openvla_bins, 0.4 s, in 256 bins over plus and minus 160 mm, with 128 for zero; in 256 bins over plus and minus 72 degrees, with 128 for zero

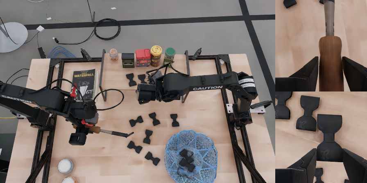R 78 -6 938, -14 -9 99, 95 -28 11, 32. L -192 154 896, 34 52 78, -12 85 -51, 30. Camera 1033, 0 -42 -91

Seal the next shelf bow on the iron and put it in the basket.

110 215 122 127 108 86 65 128 128 128 128 128 128 0
